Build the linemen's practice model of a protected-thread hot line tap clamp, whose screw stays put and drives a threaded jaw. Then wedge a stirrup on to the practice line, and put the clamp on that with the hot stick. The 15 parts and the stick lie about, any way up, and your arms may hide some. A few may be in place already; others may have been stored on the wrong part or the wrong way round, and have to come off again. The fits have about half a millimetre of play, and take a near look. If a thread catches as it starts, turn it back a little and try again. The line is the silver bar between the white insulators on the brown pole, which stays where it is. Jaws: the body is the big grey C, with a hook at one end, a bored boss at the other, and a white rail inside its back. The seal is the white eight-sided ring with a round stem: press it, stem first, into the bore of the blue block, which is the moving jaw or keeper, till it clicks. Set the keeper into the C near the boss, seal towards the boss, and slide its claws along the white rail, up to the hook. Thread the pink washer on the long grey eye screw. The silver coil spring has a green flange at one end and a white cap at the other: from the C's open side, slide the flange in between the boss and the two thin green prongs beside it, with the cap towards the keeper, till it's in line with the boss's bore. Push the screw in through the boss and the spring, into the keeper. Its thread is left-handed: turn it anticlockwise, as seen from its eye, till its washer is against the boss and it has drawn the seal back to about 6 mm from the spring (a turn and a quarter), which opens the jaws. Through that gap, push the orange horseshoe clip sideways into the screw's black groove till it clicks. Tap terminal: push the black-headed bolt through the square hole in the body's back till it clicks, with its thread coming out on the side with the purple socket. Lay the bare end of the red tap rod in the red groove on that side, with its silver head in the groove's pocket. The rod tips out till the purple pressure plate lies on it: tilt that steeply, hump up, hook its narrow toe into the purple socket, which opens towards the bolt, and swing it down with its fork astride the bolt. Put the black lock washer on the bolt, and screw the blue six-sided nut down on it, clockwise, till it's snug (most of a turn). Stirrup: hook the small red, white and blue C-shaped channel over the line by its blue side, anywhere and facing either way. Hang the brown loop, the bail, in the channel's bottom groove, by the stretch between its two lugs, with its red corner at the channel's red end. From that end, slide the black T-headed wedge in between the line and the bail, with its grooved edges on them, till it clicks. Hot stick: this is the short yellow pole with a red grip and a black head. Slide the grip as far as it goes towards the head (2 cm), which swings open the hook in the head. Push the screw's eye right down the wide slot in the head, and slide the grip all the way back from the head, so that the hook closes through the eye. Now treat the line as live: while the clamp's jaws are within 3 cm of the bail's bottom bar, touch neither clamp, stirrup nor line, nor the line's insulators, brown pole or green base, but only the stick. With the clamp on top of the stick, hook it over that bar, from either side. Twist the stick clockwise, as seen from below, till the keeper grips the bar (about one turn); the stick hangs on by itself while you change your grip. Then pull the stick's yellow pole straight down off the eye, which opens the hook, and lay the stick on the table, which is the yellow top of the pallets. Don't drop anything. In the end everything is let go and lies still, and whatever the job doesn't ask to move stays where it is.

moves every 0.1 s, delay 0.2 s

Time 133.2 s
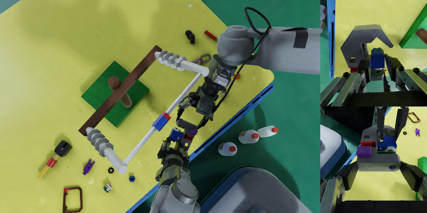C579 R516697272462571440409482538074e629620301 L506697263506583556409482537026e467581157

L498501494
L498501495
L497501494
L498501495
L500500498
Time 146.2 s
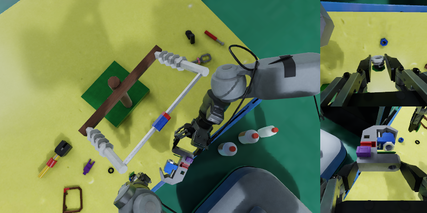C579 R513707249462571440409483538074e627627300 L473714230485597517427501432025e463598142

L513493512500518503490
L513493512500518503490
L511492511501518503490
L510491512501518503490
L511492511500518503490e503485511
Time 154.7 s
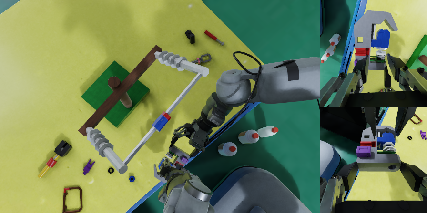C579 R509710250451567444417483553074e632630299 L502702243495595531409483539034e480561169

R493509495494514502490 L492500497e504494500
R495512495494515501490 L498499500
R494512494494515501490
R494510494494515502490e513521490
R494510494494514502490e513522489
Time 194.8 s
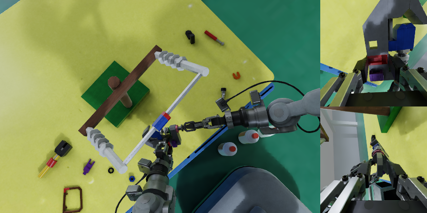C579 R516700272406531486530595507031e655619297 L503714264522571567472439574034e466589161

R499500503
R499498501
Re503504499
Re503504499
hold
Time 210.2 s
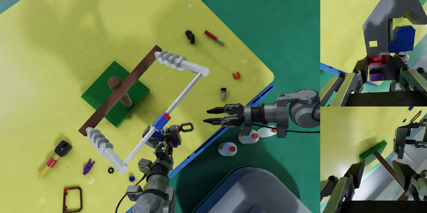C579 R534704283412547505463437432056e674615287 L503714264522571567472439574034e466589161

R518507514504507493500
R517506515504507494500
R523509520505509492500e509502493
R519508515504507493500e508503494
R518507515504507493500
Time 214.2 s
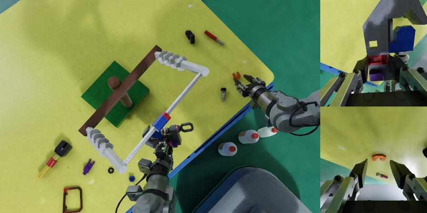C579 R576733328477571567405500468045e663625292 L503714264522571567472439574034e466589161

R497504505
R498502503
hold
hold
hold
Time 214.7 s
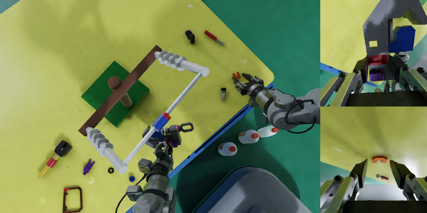C579 R575735330478571567405500468045e662626292 L503714264522571567472439574034e466589161

R499499499500500500494
R500499500500500500494
R500500500500500500488
R500500500500500500488
R500499500500500500488
R500499500500500500488
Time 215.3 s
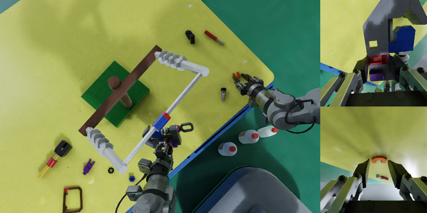C579 R575735330478571567405500468035e662626292 L503714264522571567472439574034e466589161

R500499500500500500488
R500499500500500500488
R500499500500500500494
R500500500500500500494
R500500500500500500494
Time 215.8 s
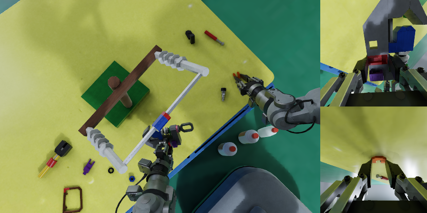C579 R575735330478571567405500468027e662626292 L503714264522571567472439574034e466589162

R500500500500500500504
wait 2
R498486499 L508497501501498505490
R497472498499501501500 L517494501502496510490
R490472495494507502500 L530491500502497510490
R485481492490512502500 L531491500502497511490
R478483491490512503500 L521495500501498506490
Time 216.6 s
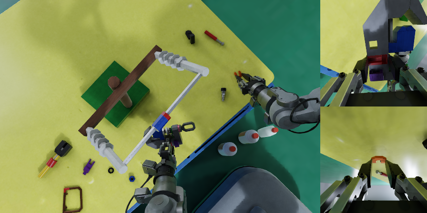C579 R575729329480573565404500471027e663624292 L505713264511572569475435571034e466589164

R479485491489513502500 L513498500
R481487492489513502500
R479487494490513503500
R481489493489514502500
R481489493489514502500
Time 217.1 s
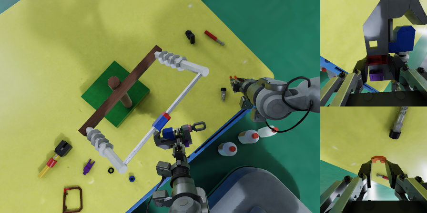C579 R567723322492586551400493495027e655624296 L512711264504571570478432570034e468590169

R481489494489513502500
R481490493489513501500
R481490493489514502500
R481490493489514502500e479491506
R483491493489514501500e479488506
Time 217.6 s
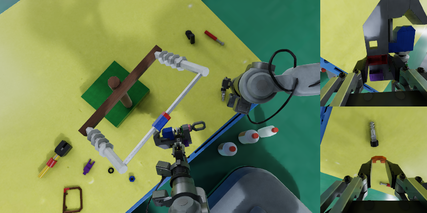C579 R558718315500595531403493521027e644625298 L512711264504571570478432570034e467590169

R482490495490514501500
R483492493489514501500
R482491493489514501500
R482491492489514501500e483489503
R483492491489514502500e485486503 Le502496503
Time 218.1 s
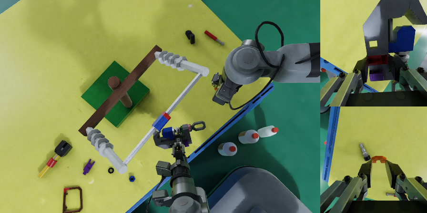C579 R549714309503600509411498546027e635622300 L512711264504571570478432570034e468590169

R485492496490514501500 Le502496503
R484493494489514501500
R482493491488514501500
R483493490488514501500e488492501
R483493491488514501500e489489501
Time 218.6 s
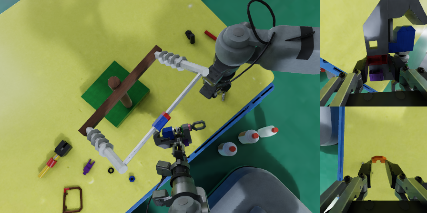C579 R539709303500599487426508566027e628620301 L512711264504571570478432570034e468589170

R485492495490514500500
R484493493489514500500
R483493490488513501500
R483494490488514501500e495497500
R484494490488514501500e497494501
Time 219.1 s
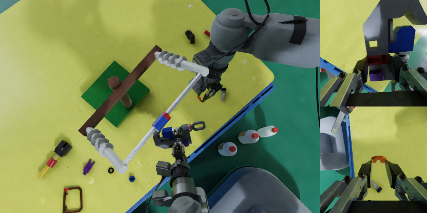C579 R530704297492594466444524579027e623619301 L512711264504571570478432570034e468589170

R486495494490513500500
R485494492489514501500
R483493489488514501500
R487495493490513499500e494476502
R487496494490513499500
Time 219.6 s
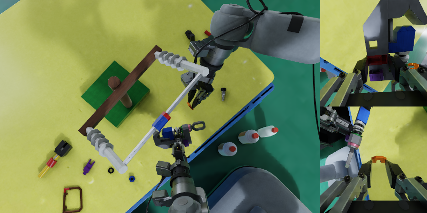C579 R520699290477583448464542583027e622618301 L512711264504571570478432570034e468589170

R488497492490513500500
R487497491489513500500
R488496489489512500500
R488497490490512500500
R490497489490511500500
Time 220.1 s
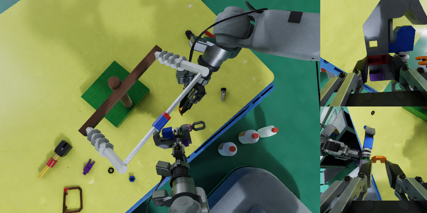C579 R511695285462570439483559579027e620611301 L512711264504571570478432570034e468589170

R495500492493508500500
R499505492496504500500
R500505490497503500500e496490500
R499504491497502500500e493485500
R502507493499501498500
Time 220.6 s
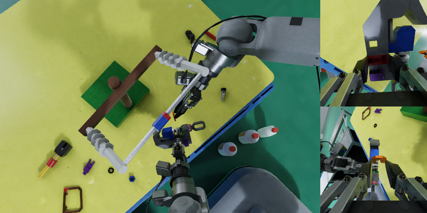C579 R506694280451560437494569572027e622611301 L512711264504571570478432570034e468589170

R500506493499502499500
R500504492498502500500
R501504492498502500500e494489499
R501503495e490484499
R503504498
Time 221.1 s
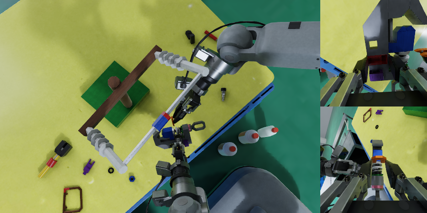C579 R505695277448558437497572569027e621608301 L512711264504571570478432570034e468589170

R502502500
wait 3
R500502498
R501503497499499500500
R502504495
R502507497e489491498
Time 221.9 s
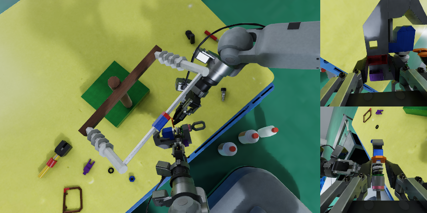C579 R506696275448558437497572569027e619604301 L512711264504571570478432570034e468589170

R502506497e488488498
R504505497
R503504497
R502503497
R501504497e491493498
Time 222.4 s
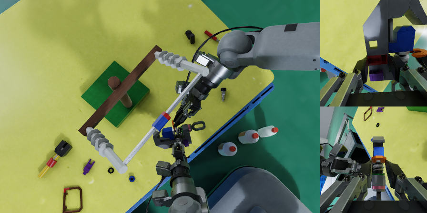C579 R506698274449558436497573569027e616602301 L512711264504571570478432570034e468589170

R502504497e490491498
R504505497
R502504497
R501503496
R502504496
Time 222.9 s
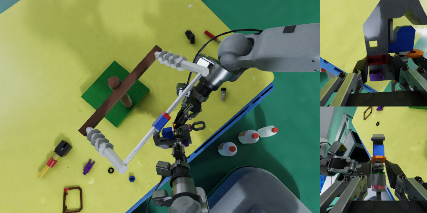C579 R507699272449558437497573569027e614599300 L512711264504571570478432570034e468589170

R502503497e493496498
R502502498e493496498
R501501499
hold
hold
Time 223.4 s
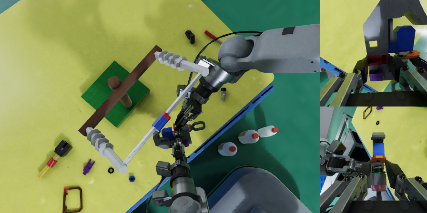C579 R507700271449558437497573569027e613598300 L512711264504571570478432570034e468589170

R501502498
R501503497
R501503496
R502504495
R503505494e494496498
R503505494500499499500e493495498 L501499501
R504506493 L501498501
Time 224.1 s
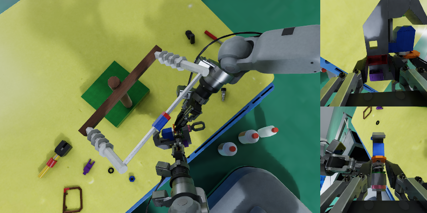C579 R507701271448558437497572569027e612598300 L512712264503572570478432570034e468589170

R504506493 L501498502
R504507492 L501498502
R505508491 L501497502
R505508491 L501497503
R506509490500499498500e495497499 L501496504
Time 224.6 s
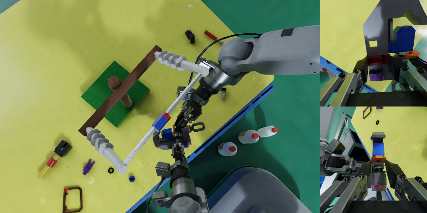C579 R507701270448558437496572570027e611597299 L512712263503572569478433571034e468589170

R506508491e495497499 L501496504
R506507492 L501495505
R504504495 L501495504
R503503496 L501496504
R502502497 L500496504
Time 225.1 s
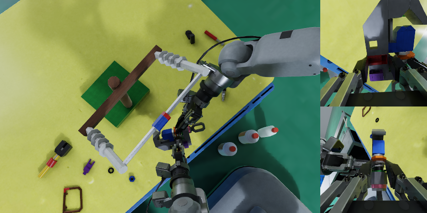C579 R508703269449559437497572570027e610596299 L512712263504572569478433571034e468589170

R501502498 L500496504
L500497503
L500497503
L500497504
L500497504
L500497503
L500497503
L500497504
L500497504
L500497503
R499498502500500500490 L500497504
R499496503 L500497504
R499496503500500501515 L500497504
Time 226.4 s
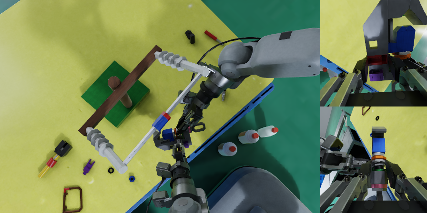C579 R508704268450559437497572570027e610596299 L512712263504572569478433571034e468589170

R498497503501500501515 L499497503
R498497503500501500511 L499497503
R498497503
R498497504
R498497504
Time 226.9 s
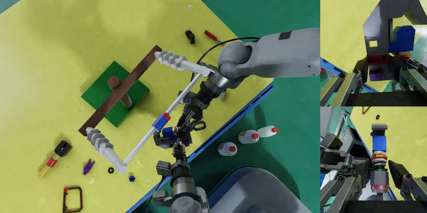C579 R509704268451559436497572569039e610596299 L512711264504571571478432570034e468589170

R497497504
R497497505
R498497505
R498496505
R497496505
R497496505
R498496505
R498496505
R497496505
R497496505
R498496505
R498496505
R497496505
R497496505
R506488514
R514479523501500501500
R519481526506495503500
R519486521509489504500
R519489518510487503509
R519491519510487503509
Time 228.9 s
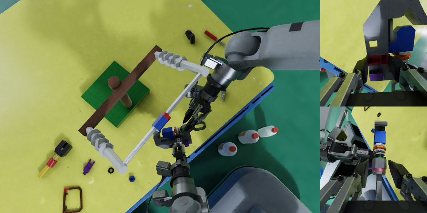C579 R516699272455561435490569572039e613592299 L512711264504571570478432570034e468589170

R519491516510486504508
R521493516510486504500
R521493515510487503500
R521494515510487503500
R520494514510486504500e510491499
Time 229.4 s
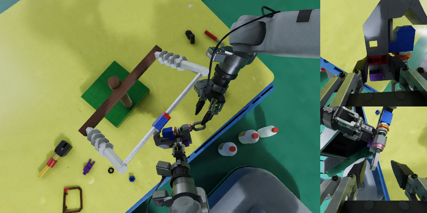C579 R528697278469570436466555577049e614586298 L512711264504571570478432570034e468589170

R520496515510486504500e511493499
R518496516509487504500
R518499517509486504500
R517503519509486503500
R516505520510486503500
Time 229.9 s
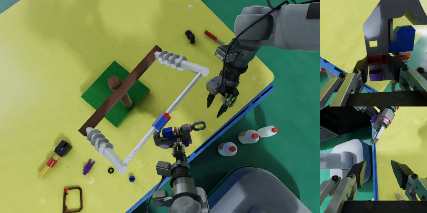C579 R540697285482580443443539572049e616581297 L512711264504571570478432570034e468589170

R513507521510486504500
R512509521510487504500e503500500
R510511521510487503500
R507511520509486503500
R506512521509486503500
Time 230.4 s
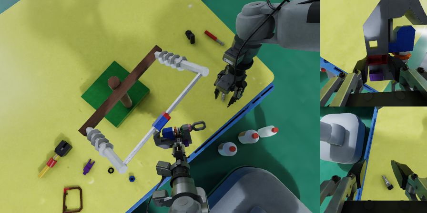C579 R549703294493589455423524559049e616579296 L512711264504571570478432570034e468589170

R507513522509487504500
R508514522510486504500
R508514520510486503500
R507514518509486503500e501503501
R507514519509486503500e504504502
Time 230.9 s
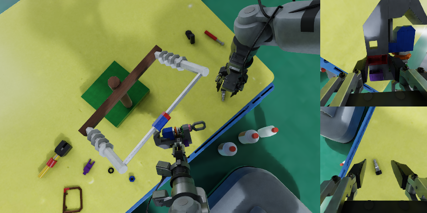C579 R554711304498595470408510538049e614580296 L512711264504571570478432570034e468589170

R505514517508487503500
R504512515507489503500
R505508511505492502500
R503508507503495501500
R501508506502497501500
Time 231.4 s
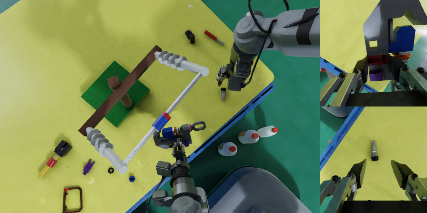C579 R558719313500599485401502515049e613581296 L512711264504571570478432570034e468589170

R501507505502498501500
R501505506502498501500
R500505505502498501500
R500505504502498501500
R500505504
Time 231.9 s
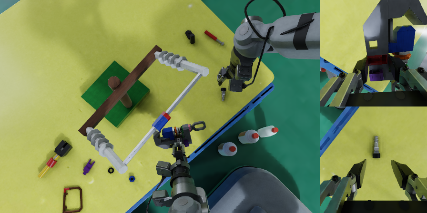C579 R559723315500599489400501509049e612582296 L512711264504571570478432570034e468589170

R500504504501499501500
R500501504
R499498503
R499498503
R499498503
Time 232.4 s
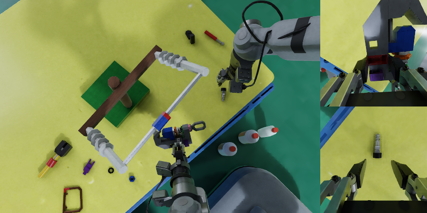C579 R559726315500600491400501506049e612583297 L512711264504571570478432570034e468589170

R499498503
R499498503
R499497503
R499497503
R499498503
R499498503
R499498502
R499498502
R499498503
R500502503500502501487
R501506503500504501487
R502509502500503500491
R501510502
R499506502
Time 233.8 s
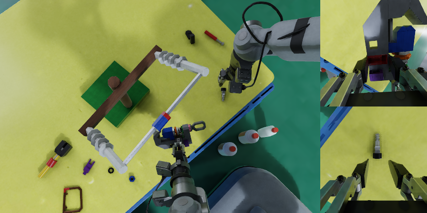C579 R559728315499600491400500508039e612584297 L512711264504571570478432570034e468589170

R499504503
R498504503
R498506502
R498506502
R498505502
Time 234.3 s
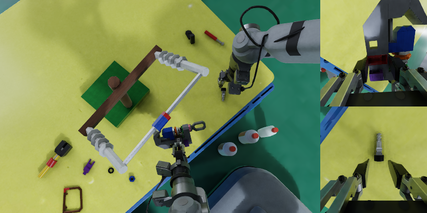C579 R560732315500600490400501508038e610587297 L512711264504571570478432570034e468589170

R498504502
R497501502
R497499503
R497498503
R497498503
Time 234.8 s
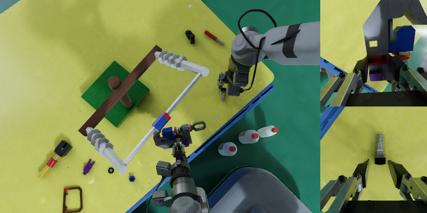C579 R560735315500600490400501508038e609589298 L512711264504571570478432570034e468589170

R497498502
R497498502
R497498502
R497498502
R497498502
R498498502
R499499502
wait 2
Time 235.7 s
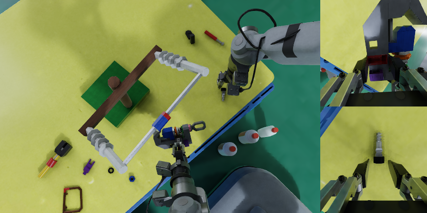C579 R560734315500600491400500508038e609589298 L512711264504571570478432570034e468589170

R500500498
R501500497
R501500497
hold
hold
hold
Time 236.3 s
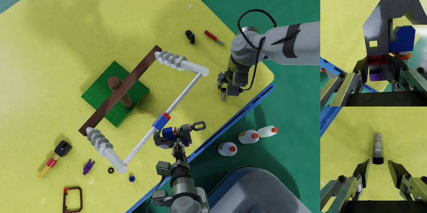C579 R559734315499600491400500508038e609589298 L512711264504571570478432570034e468589170

R501500500500500500463
R501500500500500500463
R501500500500500500475
R500500500500500500483
R500500501500500500482
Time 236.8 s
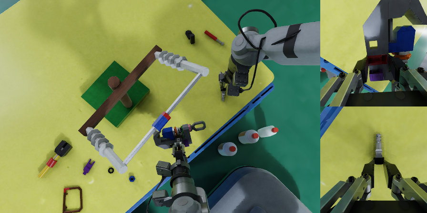C579 R560734314499600491400500509019e610588297 L512711264504571570478432570034e468589169

R500500501500500500482
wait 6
R498486498500500501490 L504499492501498493490
R496471497 L508499484503495486490
R496477499 L506501487502496490490
R487484493499500507490 L508502487500496491490
R479483485497500512490 L510499487502496488490
R477480485498499512490 L509499487502496489490
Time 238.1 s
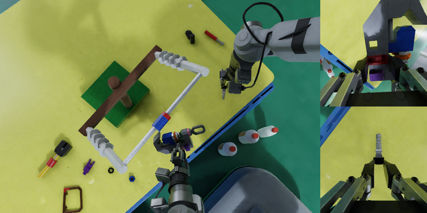C579 R558726314496600491400497509019e613583297 L513711260509568572465434567034e465592162

R474481484498499512490e524498502 L508501486501496489490
R473483481497499513490e525502502 L510499485502495487490
R474485482497500513490 L508500485502495489490
R474484482498499512490 L510501485502496489490
R472483482498499513490 L511500485502496487490
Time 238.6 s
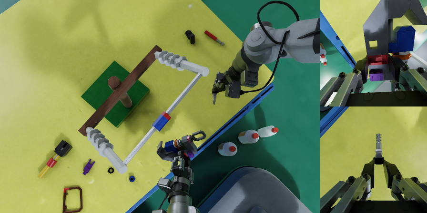C579 R545718307474596487403475509019e624582297 L516710254516563576447440560034e463596151

R474484483498499512490 L509500485501496488490
R476485483497499512490 L509500486501495488490
R473483482497499513490e516510502 L511499485502495487490
R476485483497500511490e514511502 L510500485502496489490
R475486481497500512490 L509499485502496489490
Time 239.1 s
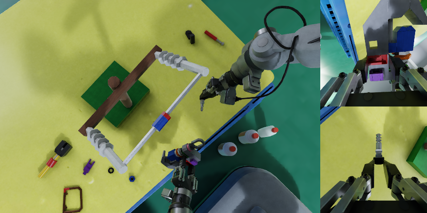C579 R532710299453587483411454509019e631583298 L520709247522556580431451553034e462601140

R473484480498499513490 L510496485502496487490e502511475
R477487480498499511490 L509497486501496488490e503510477
R480488476498499510490 L507492490502496488490
R482490471498500509490e507512502 L507487492503495487490
R486492470498499507490e506512502 L505488493502496489490
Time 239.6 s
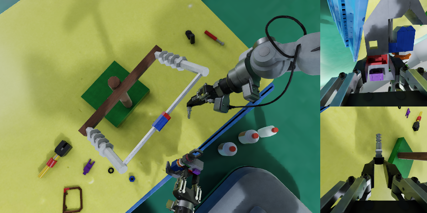C579 R519702291436574480423437510019e635588299 L522708240526548584418465546034e463605130

R493495481498499504490 L503487499502496487490
R498498493 L498482506503494483490
L493482511504493483490
R499499499 L492483514504493484490
L493484515504494484490e502511493
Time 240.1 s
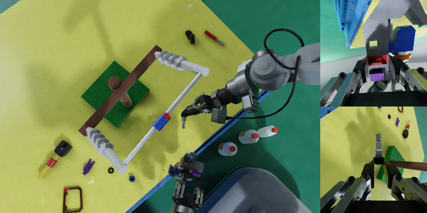C579 R514700283430568478428431511019e637591299 L522701240528538588407486535034e465606122

L493483515504494483490e503513491
L492484516504493483490
L493485517504494484490
L494487518504495483490
L492488518505494483490e502521497
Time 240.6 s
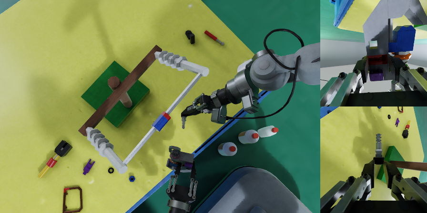C579 R514700283430568478429431511019e637591299 L517694247525525594403514522034e466611120

L492491519504494484490e503526496
L491493519504493483490
L493496521505494484490
L495500520504494484490e503529507
L495503518504494485490e506532501
